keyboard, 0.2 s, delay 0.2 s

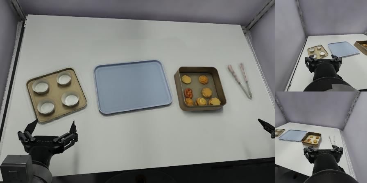R 540 547 200, -26 58 78, 94 -3 33, 102. L -154 570 157, -1 59 81, 100 1 0, 100. Camera 718, 14 90 42, 99 -15 0

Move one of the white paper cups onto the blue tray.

L> d5 f18 w18 q8 l1 x17
